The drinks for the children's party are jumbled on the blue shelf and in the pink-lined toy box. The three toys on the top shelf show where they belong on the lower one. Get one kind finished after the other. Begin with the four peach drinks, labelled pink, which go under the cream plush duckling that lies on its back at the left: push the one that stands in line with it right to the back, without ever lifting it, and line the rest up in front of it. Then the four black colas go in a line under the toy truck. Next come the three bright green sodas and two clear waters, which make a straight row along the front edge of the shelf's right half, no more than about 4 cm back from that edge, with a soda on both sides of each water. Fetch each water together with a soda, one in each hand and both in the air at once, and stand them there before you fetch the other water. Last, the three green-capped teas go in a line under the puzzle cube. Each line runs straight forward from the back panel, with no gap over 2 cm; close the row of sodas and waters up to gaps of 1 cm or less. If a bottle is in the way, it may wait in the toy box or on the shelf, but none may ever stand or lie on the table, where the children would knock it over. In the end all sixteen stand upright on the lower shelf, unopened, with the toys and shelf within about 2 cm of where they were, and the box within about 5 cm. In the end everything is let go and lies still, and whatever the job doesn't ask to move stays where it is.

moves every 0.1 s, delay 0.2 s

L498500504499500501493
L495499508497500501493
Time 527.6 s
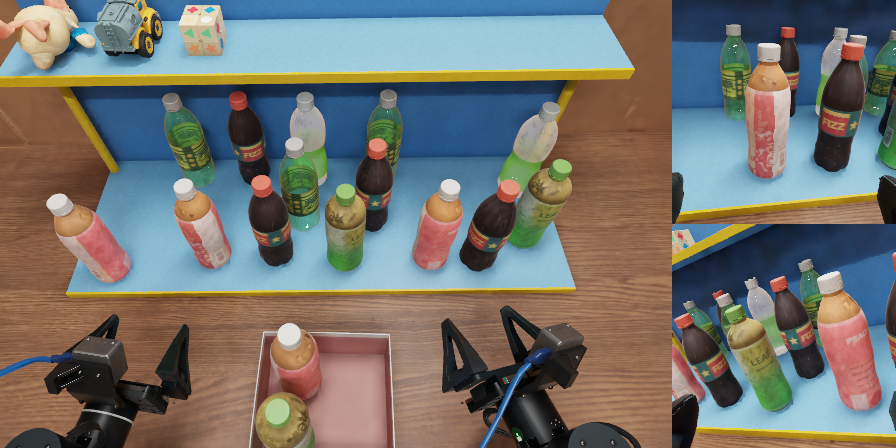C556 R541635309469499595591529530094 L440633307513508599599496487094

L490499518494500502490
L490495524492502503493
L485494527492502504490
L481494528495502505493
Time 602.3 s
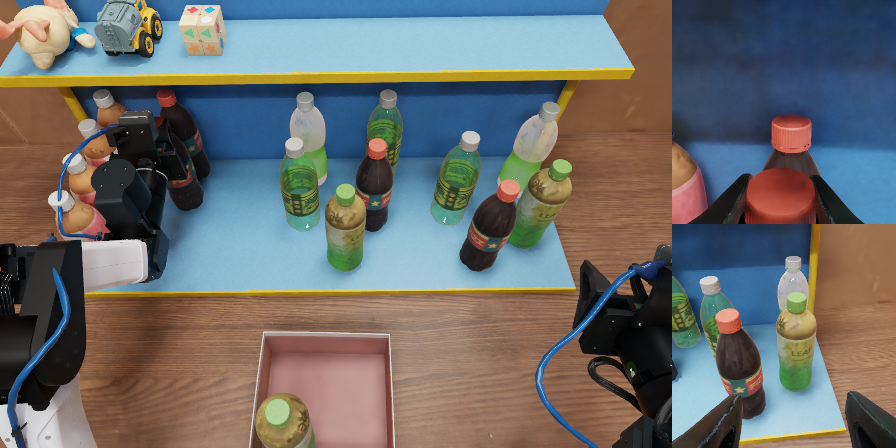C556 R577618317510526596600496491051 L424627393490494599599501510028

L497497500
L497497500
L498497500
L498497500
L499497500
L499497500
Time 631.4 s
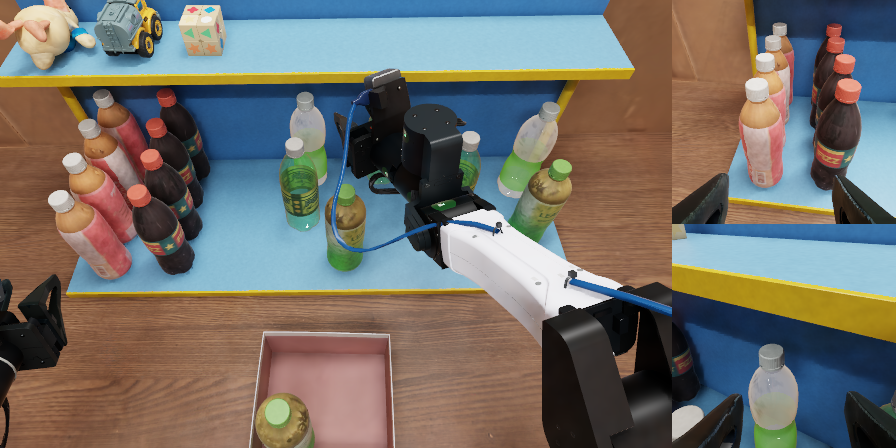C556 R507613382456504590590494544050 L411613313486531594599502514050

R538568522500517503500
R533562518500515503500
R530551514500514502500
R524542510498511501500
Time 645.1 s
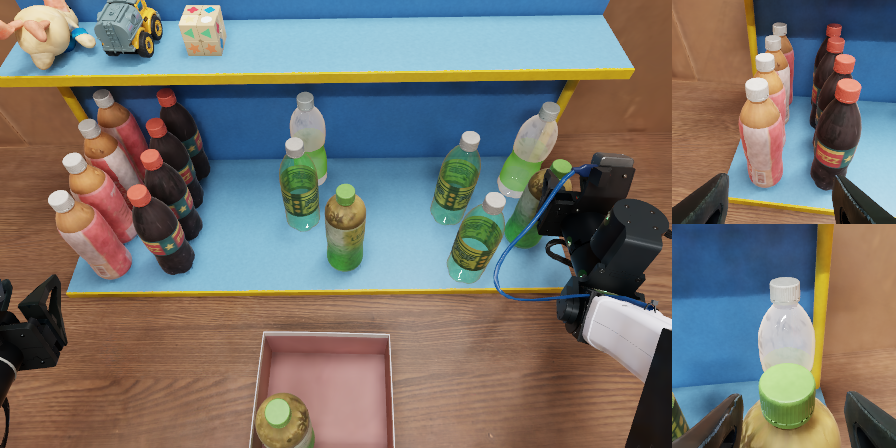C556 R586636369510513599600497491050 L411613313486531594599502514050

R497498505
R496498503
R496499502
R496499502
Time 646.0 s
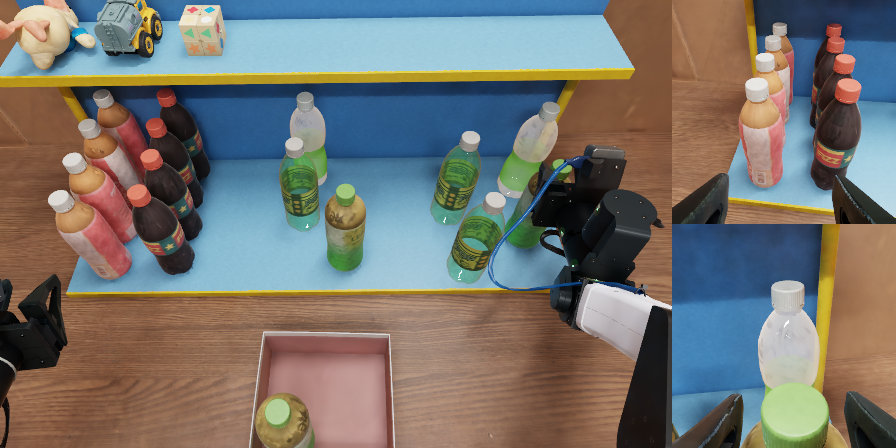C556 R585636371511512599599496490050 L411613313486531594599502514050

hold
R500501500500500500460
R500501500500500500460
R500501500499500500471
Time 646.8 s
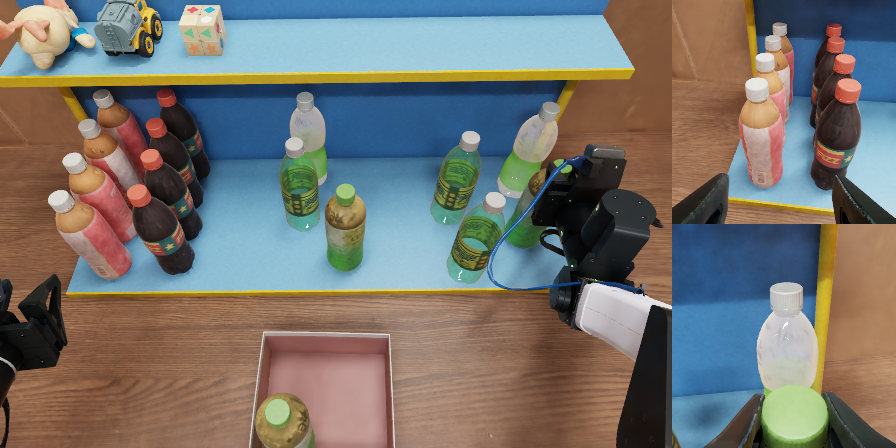C556 R585635371511512599599496489029 L411613313486531594599502514050

R500479500
R499474495
R498471491503499499490
R497462482505498499490
R496454474507497498490
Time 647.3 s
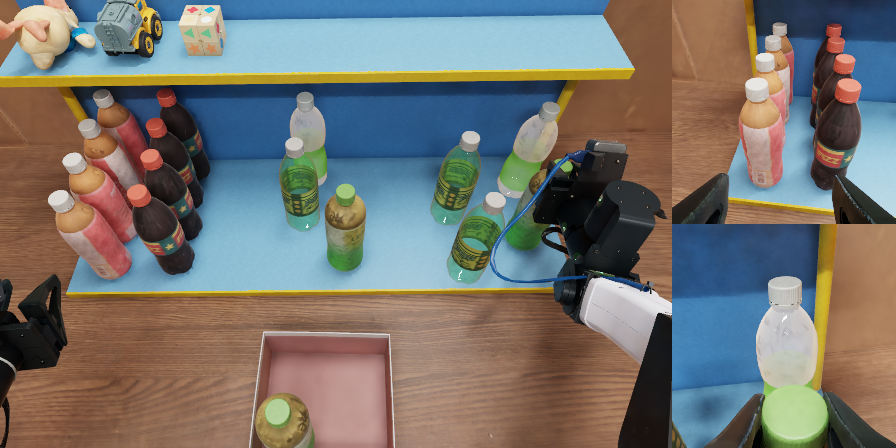C556 R585635370511518598599497489029 L411613313486531594599502514050

R490451457508494498490
R486448445511491497490
R479450435512489497490
R471457432512487496490
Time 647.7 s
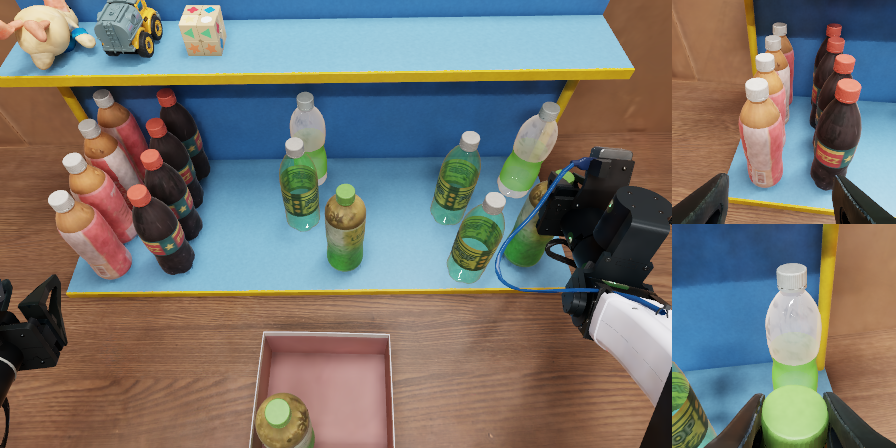C556 R583632359508523597600500492029 L411613313486531594599502514050

R456466437510485496490
R446472443510484496490
R438475458510484496490
R431477470510485496490
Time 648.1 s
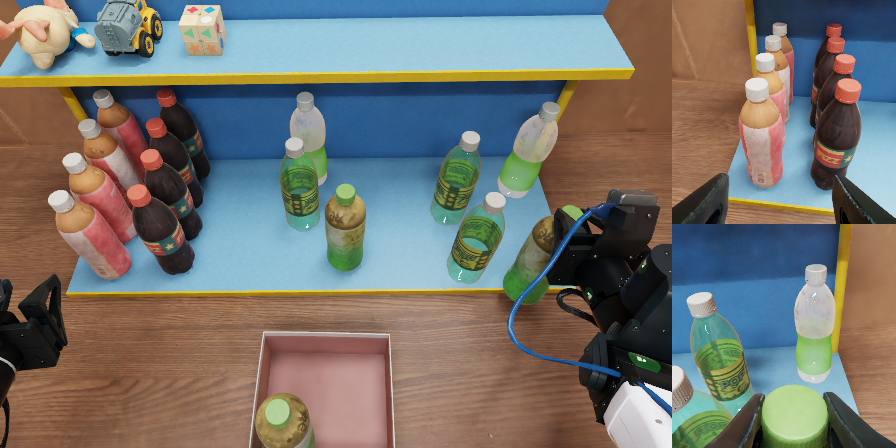C556 R573627337499521598600501501029 L411613313486531594599502514050

R430479489508487497490
R436483501507491499490
R448484521506495500490
R456482535507497501490
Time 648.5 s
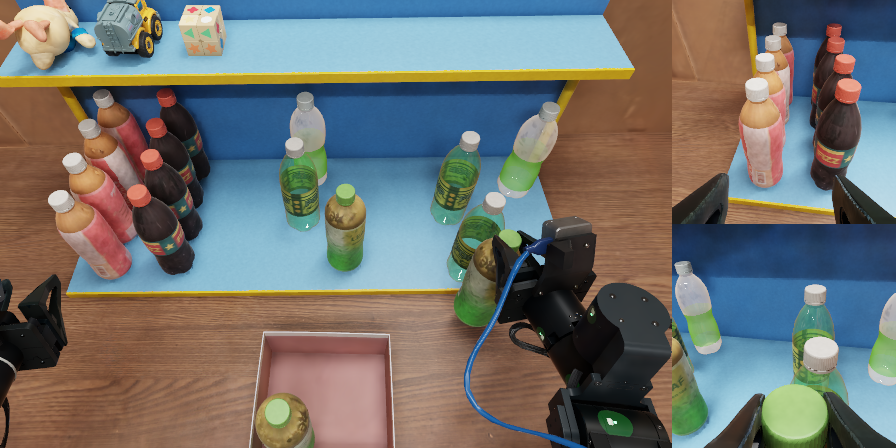C556 R545625331476518595597497524029 L411613313486531594599502514050

R467477552507498501490
R471464562510496502490
R477454570513495503490
R477453572514492503490
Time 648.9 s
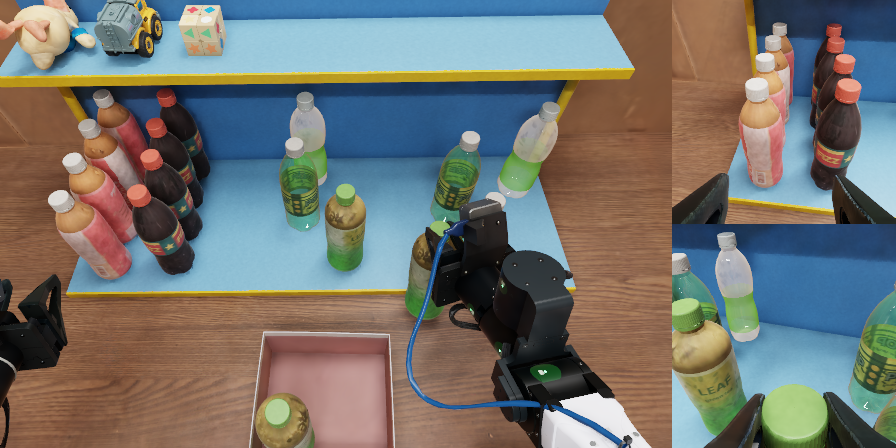C556 R530632345470525592595498532029 L411613313486531594599502514050

R475460569512489503490
R472465566512486503490
R466468557512484503490
R463469551513483503490
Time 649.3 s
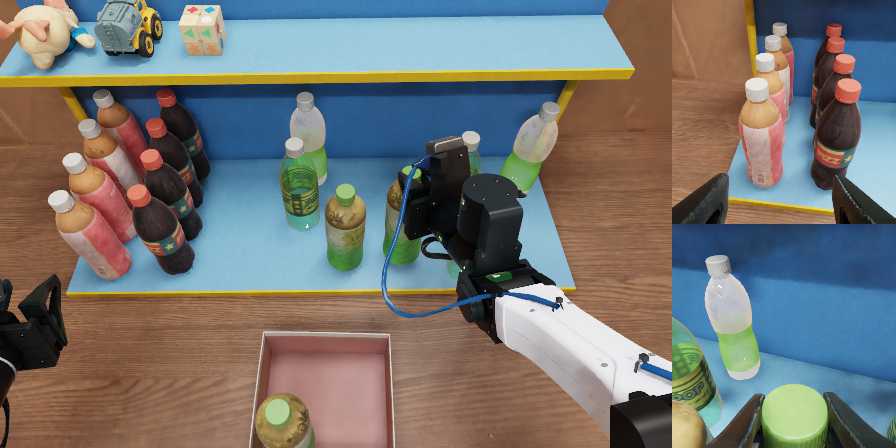C556 R522632369463524590592499538029 L411613313486531594599502514050

R466470540513485503490
R471471532513487502490
R478481519511490502490
R483491510510493501490
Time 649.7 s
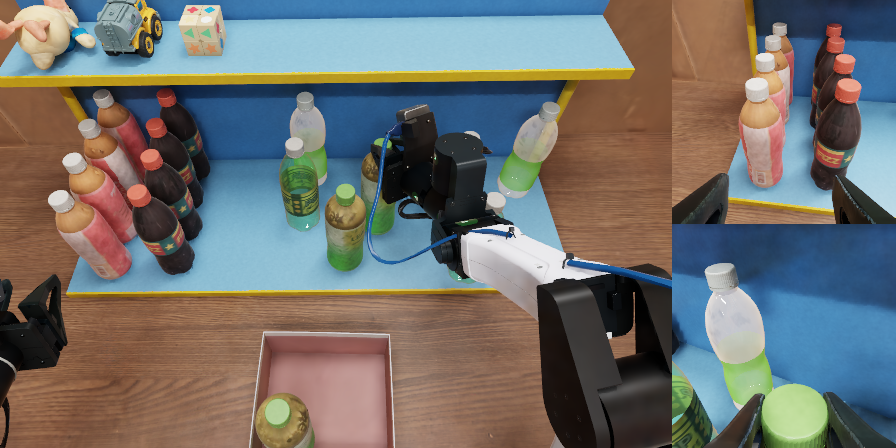C556 R513635384453521586588500548029 L411613313486531594599502514050

R488495505508495501490
R491498503506496500490
R494498501504497500490
R495498501503497500490
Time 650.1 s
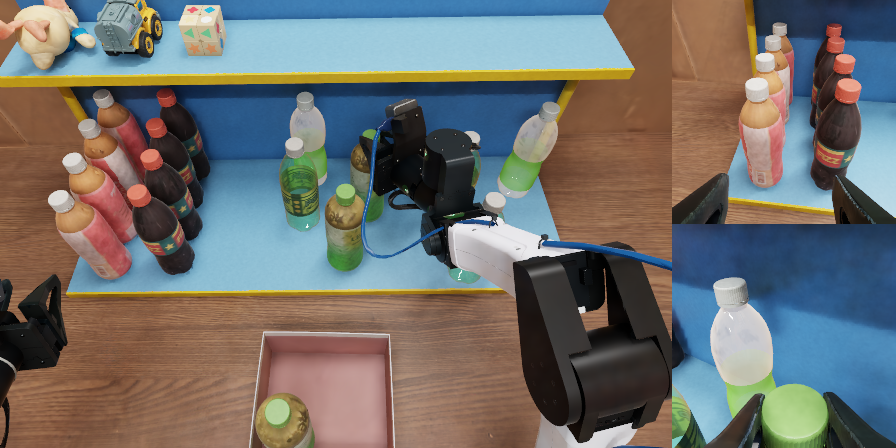C556 R510635387449515585586498551029 L411613313486531594599502514050

R495498500502497500490
R495498500502497500490
R495498500502497500490
R495498500502497500490
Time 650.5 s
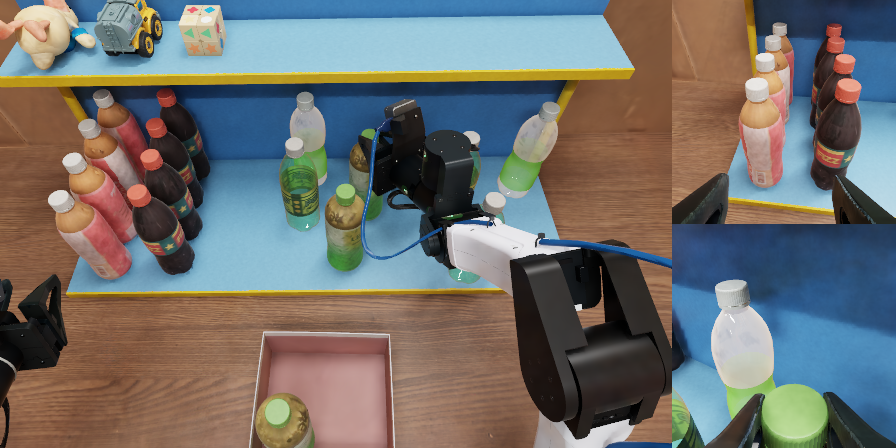C556 R510635387449514585586498552029 L411613313486531594599502514050

R496498500502498500490
R497498500
R498498500
R498498500
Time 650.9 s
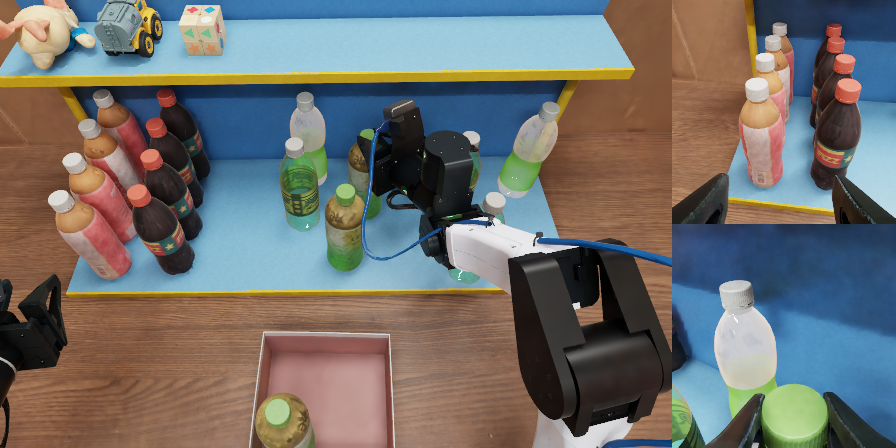C556 R509635387448513584585497553029 L411613313486531594599502514050

R499498500
R499498500
R499498500
R499498500
R499498500
R500498500
R499498500
R500498500
R500498500500500500523 L506500503500502500500
R500498500500500500523 L511501507
R503499496500500500518 L521502515498503500500
R510504492 L526503522497502499500
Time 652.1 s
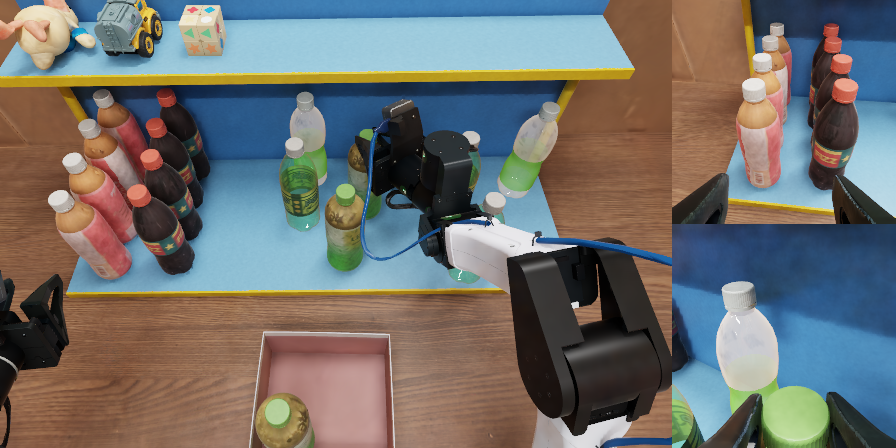C556 R508634387447512584584496554050 L414613314489530595599502510050

R519501482 L535505532495501499500
R527499471497503499500 L540503539495500500500
R535489470498505499500 L547500546495499500500
R542478475499508499500 L549497550495498501500
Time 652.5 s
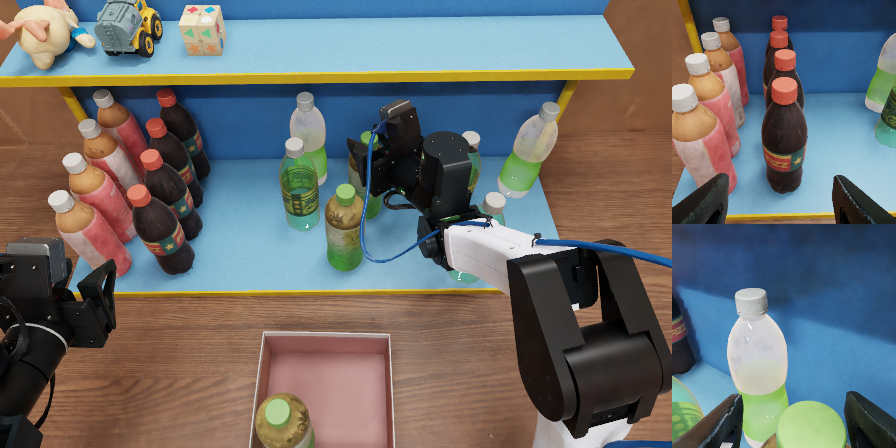C556 R508635383445512583583497556050 L431617324503536593600502496050

R553475485498513499500 L553497553495498501500
R561476492497516499500 L554495554496499501500
R570478499498519499500 L554495552497500500500
R575480504499521499500 L554492551498501500500
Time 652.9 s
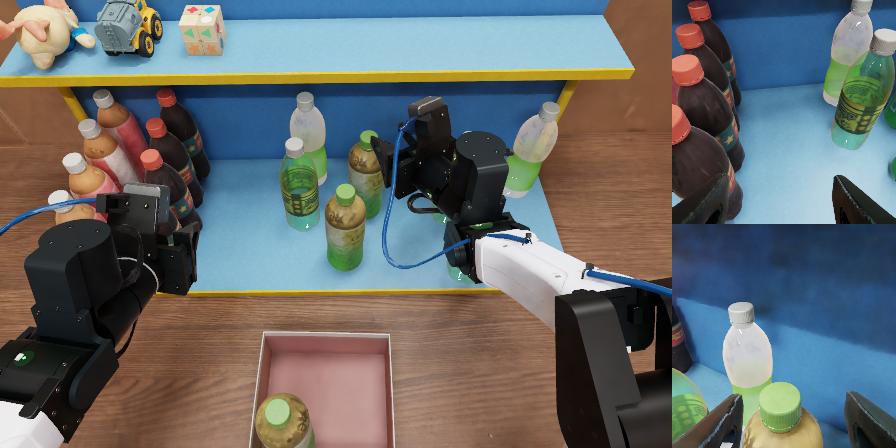C556 R520624379451511587587497549050 L453621342510546588599503487050

R579483509501522500500 L548492545498501500500
R581483511504522501500 L544493540498501500500
R581489510506522501500 L534495532499500500500
R580498508507521502500 L529496527499500500500
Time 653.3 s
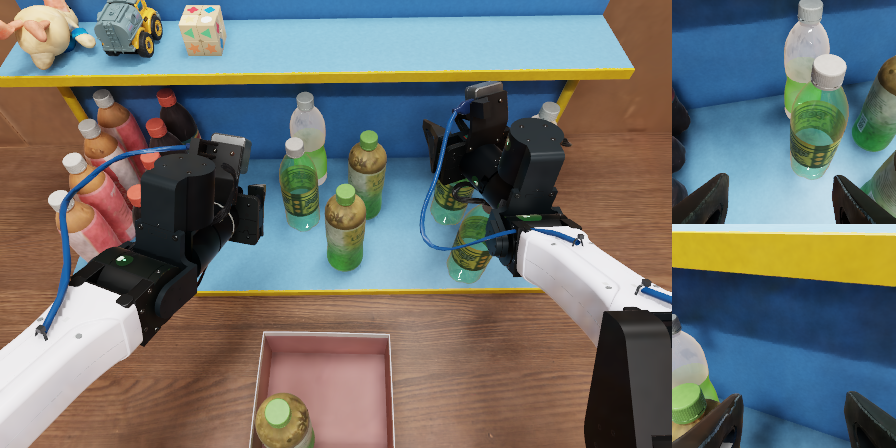C556 R543619383469511594595496532050 L472621357515551585598503481050

R576516504506520503500 L518497519
R574533499504520504500 L512496514500499500500
R566546492501519505500 L505495509
R559555488499518505500 L502495506
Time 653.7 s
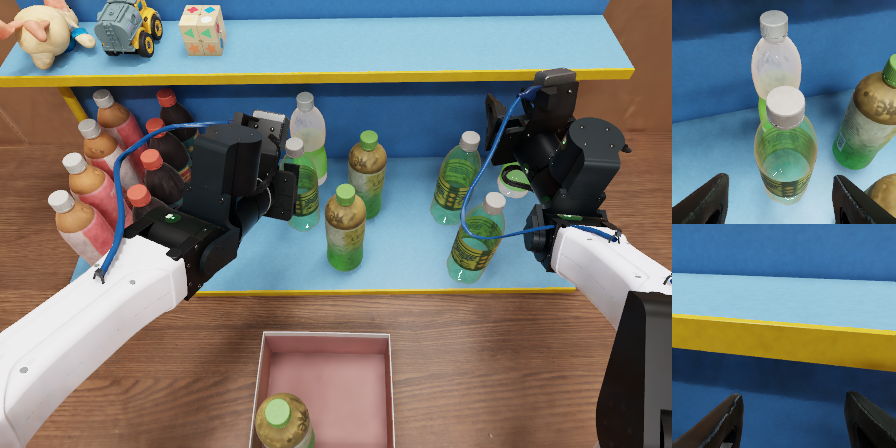C556 R565612386486492599599492513050 L480622364517552584598503478050

R549552488498516505500 L501496505
R543547488497515505500 L501497504
R534539489496512505500 L501497504
R529533490495510504500 L501497504
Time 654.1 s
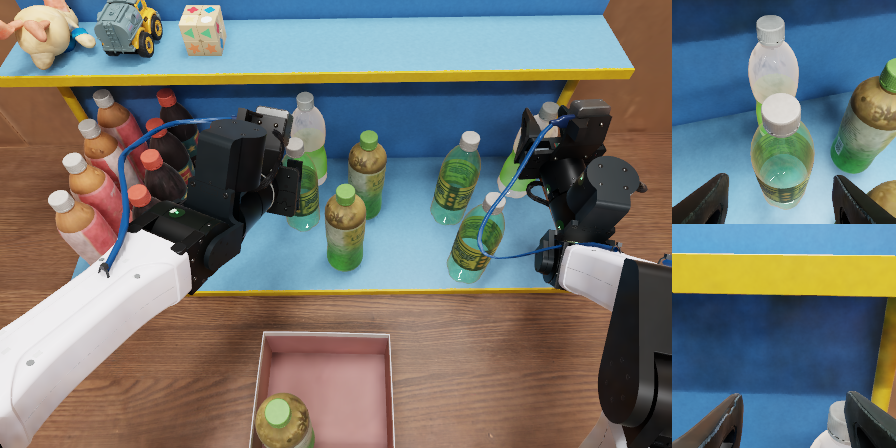C556 R579621385499485599600493500050 L480621365517552584598503478050

R522528491495508504500 L500498503
R518525491494507504500 L499499502
R515524492494506504500
R515524492494505504500
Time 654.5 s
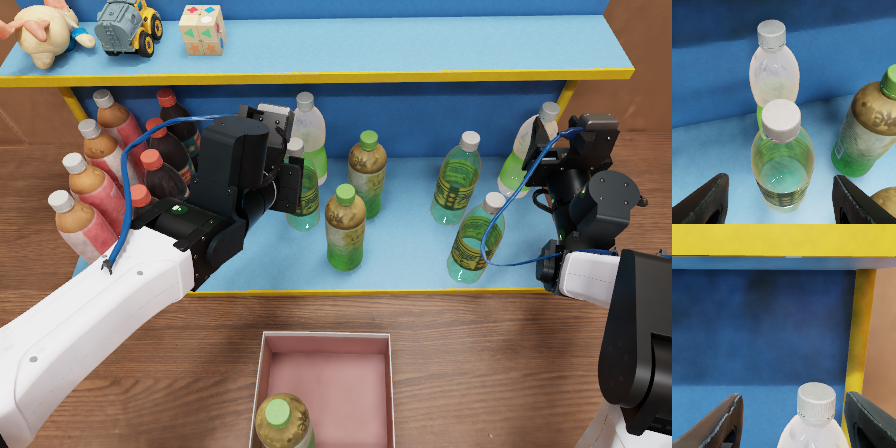C556 R582623385503483599600494496050 L480621365516552584598503480050

R515524492494505504500
R514524492494505504500
R512519494495505503500
R507511497497503502500
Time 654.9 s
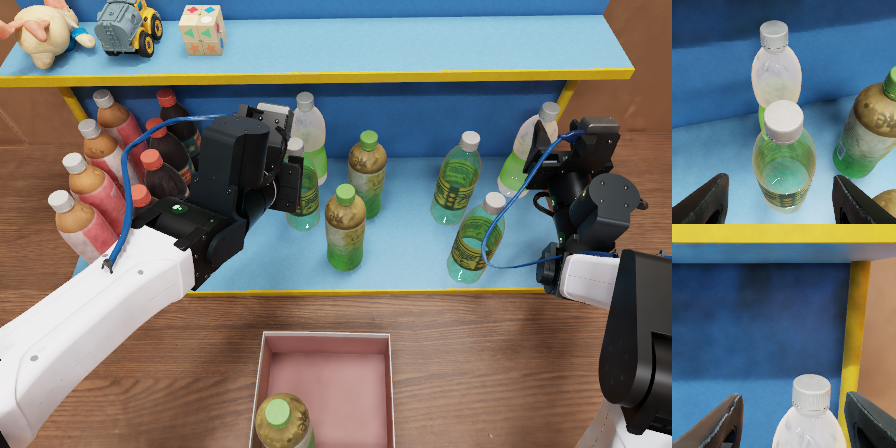C556 R584627384505486599600495494050 L480620366515552584598503480050

R504505499
R502504499
R501503499
R499502500
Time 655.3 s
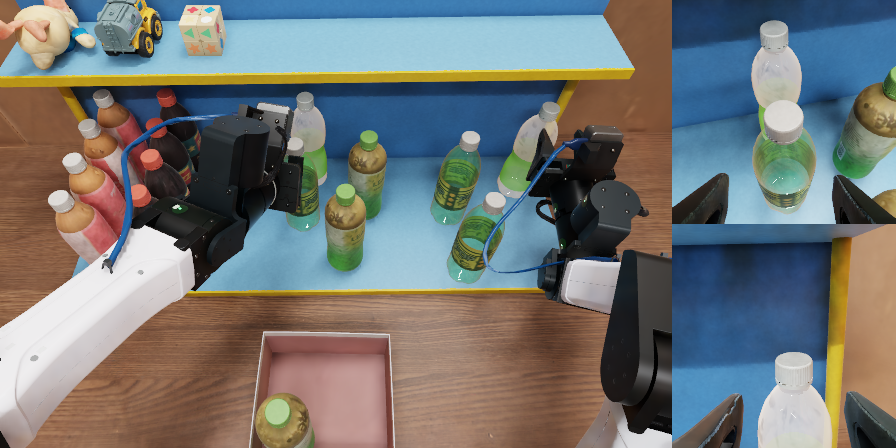C556 R586629383508488599600497491050 L480621366515552584598503480050

hold
hold
hold
R500500506 L500503505
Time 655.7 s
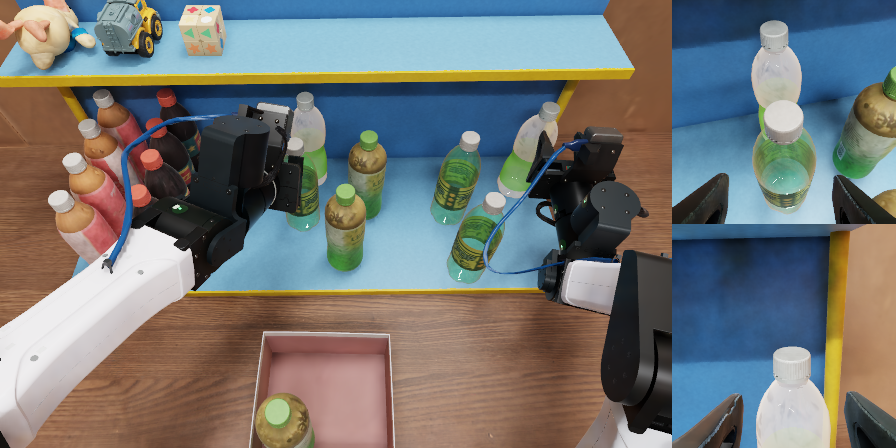C556 R586629383508489599600497491050 L480621366515552584598503480050

R500501512 L500505511
R500501526 L502513523
R501495540503499499500 L503517533
R502489544504499498500 L504519536
R499488543504499498500 L502519535
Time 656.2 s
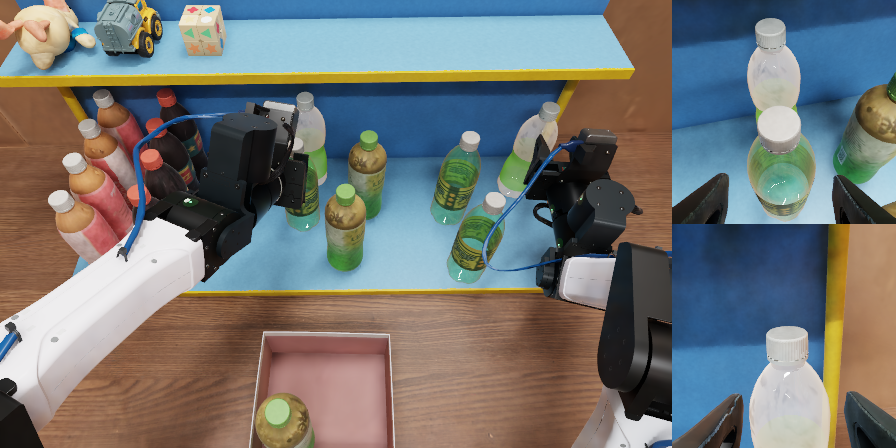C556 R588635388509493599600498491050 L482624371515552584598503481050

R495486533504498498500 L502511526
R494485525505498498500 L502505518
R494484515505499498500 L500499510
R494486510504499498500 L499497507
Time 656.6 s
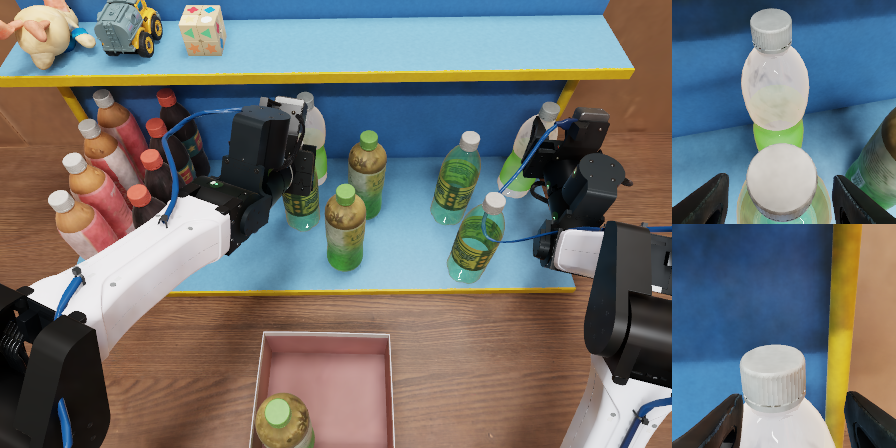C556 R589636399509492599600498491050 L483631380514554583598503482050

R494487507503499498500 L498497505
R494486507503499498500 L498498504
R494487507503499498500 L497499504
R494487507503499498500 L498499503
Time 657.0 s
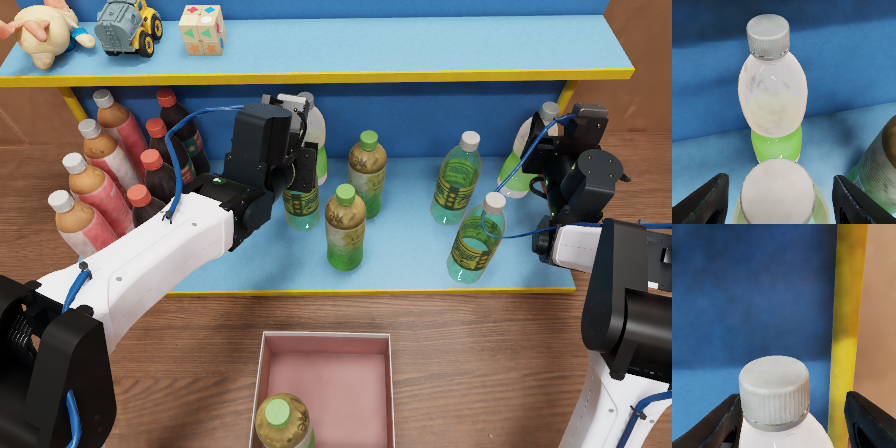C556 R589635400509492599600498491050 L484631381514553584598503481050

R495489505503499498500 L498500502
R496494503
R498497501
R499499501
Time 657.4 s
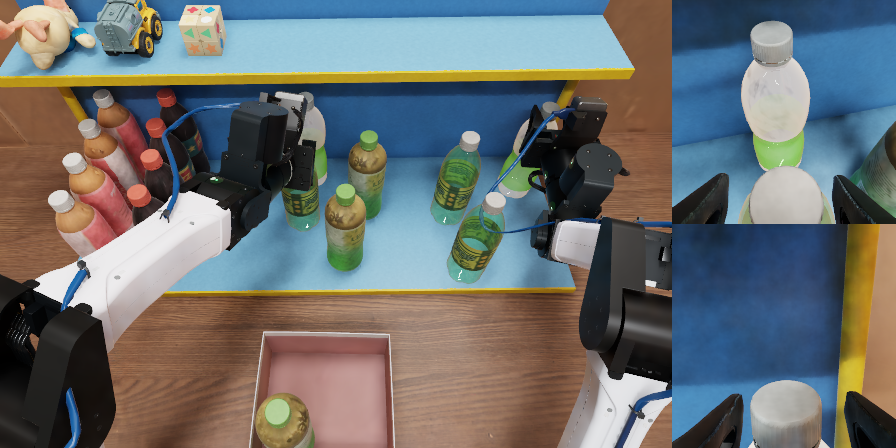C556 R588632401508490599600497492050 L483630382515552584598503480050

hold
hold
hold
hold
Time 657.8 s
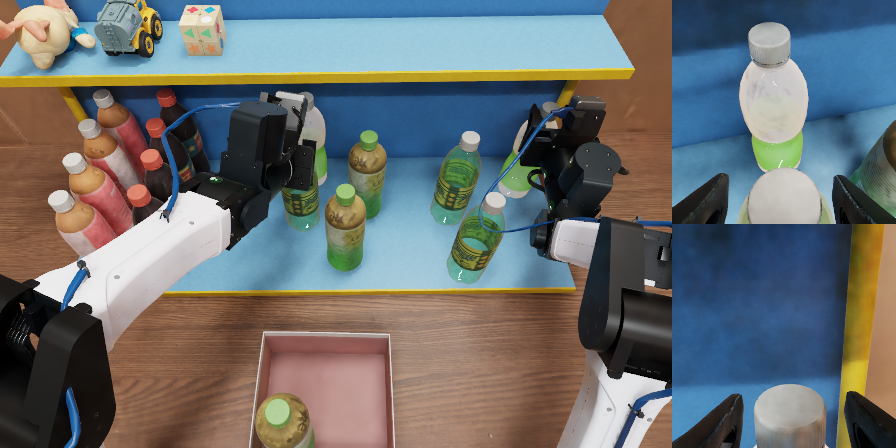C556 R588632401508490599600497492050 L483630382516552584598503480050

hold
R500499500501500500460 L499501500499499500460
R500498500501500500460 L499501500499499500460
R501499500500500501471 L499501500500499500471
R501499500500500501472 L499501500500499500472
R501499500500500501472 L499501500500499500472
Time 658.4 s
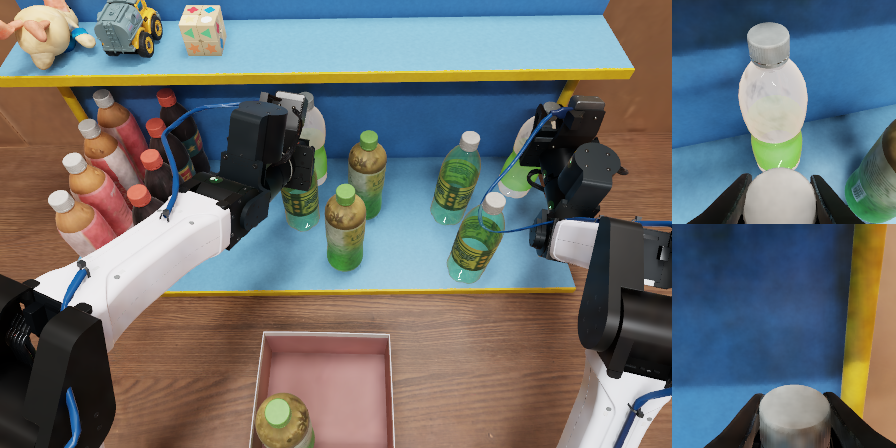C556 R588632401508489599600496492029 L483630382516552584598503480029

R501499500500500501472 L499501500500499500472
R501487500 L500489500
R501476500 L500478500
R500476498 L499474498
R500477496 L500470497
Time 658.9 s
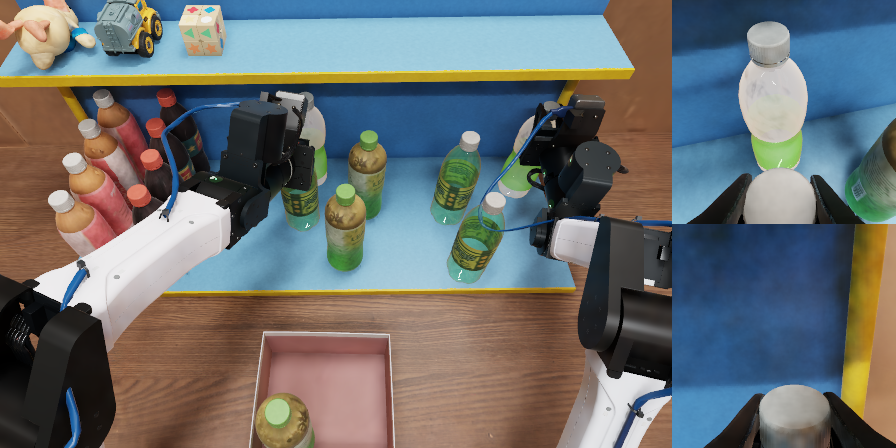C556 R588632402508491599600496492029 L483630382515554583598504479029

R500477495503500500490 L499459492504501498490
R500477495503500500490 L497448486505502497490
R499477495504500500490 L495440472506504497490
R500477495504500500490 L492432461508506496490
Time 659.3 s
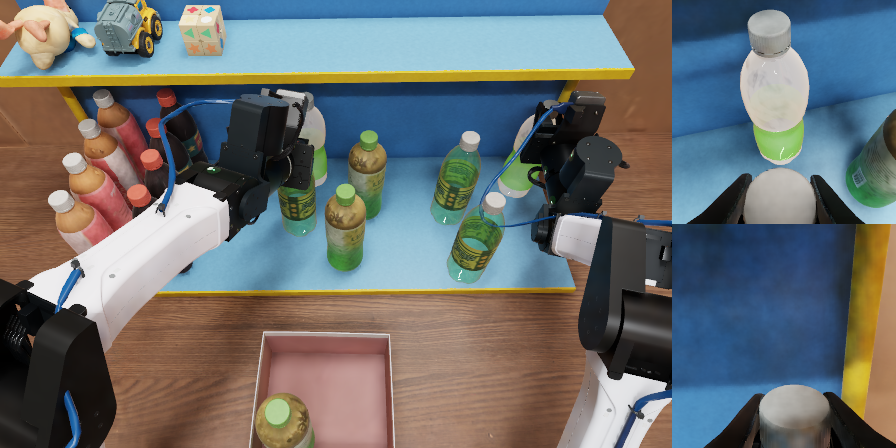C556 R588632403508492599600497492029 L483630380514559580598505479029

R500475491504500500490 L495429445511509495490
R500472488504500499490 L499429433512512494490
R500463478505499499490 L508438427512513495490
R500453471506498499490 L519449427510514495490
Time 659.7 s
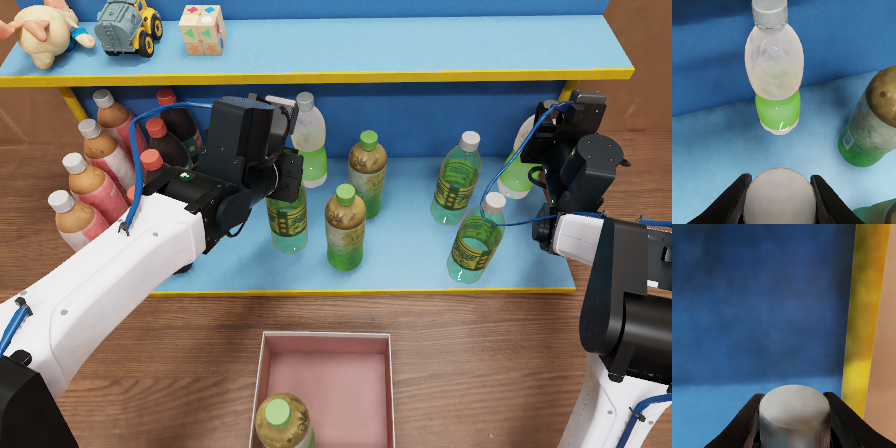C556 R588632402508495600600497492029 L479623366518561578597504475029

R496443465507496498490 L536459434509515495490
R497436460508495498490 L544466440507514495490
R496445452509494498490 L552468454507512495490
R493459447508493498490 L555468464507510495490
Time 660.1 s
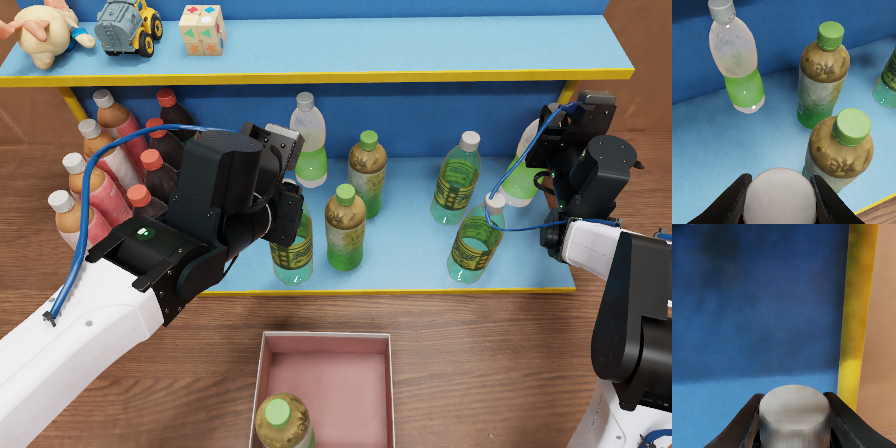C556 R587625393506497600600498493029 L490616345531559575591504459029

R489477440506491498490 L554467483507507494490
R485489435504489499490 L556466500507506494490
R479497438505489499490 L551468518508505494490
R474501444506489498490 L544468526509505493490
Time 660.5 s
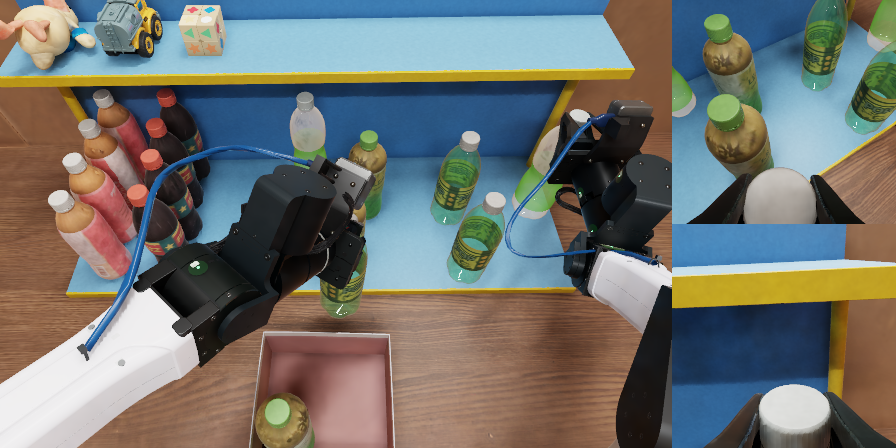C556 R585619374501494600600499499029 L511618336541560568584503446029

R470505458505490498490 L533474532509505492490
R469511469503492499490 L526479533509506492490
R474510478503494499490 L518486528508507492490
R478508482503496499490 L511491525508507493490
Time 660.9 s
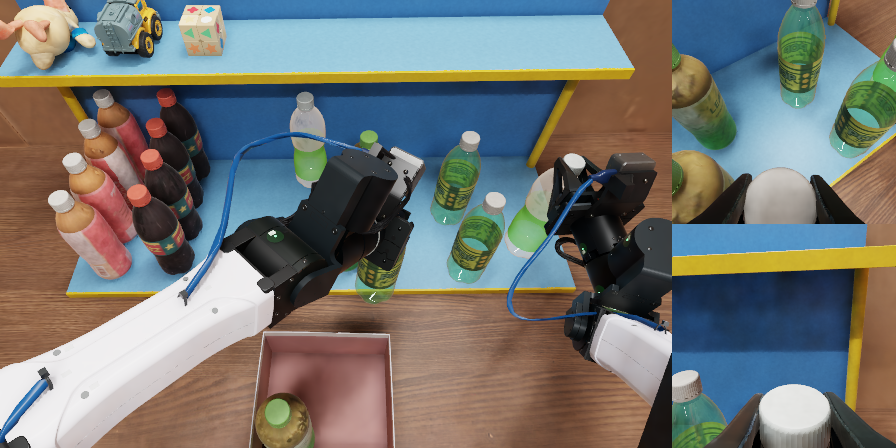C556 R578622359492492599600499508029 L523624345544560567582503443029

R483509488504497499490 L507491516508506493490
R489511492504498498490 L506495507508506494490
R494513496503499499490 L505495499506505496490
R498520499 L504497496504504497490
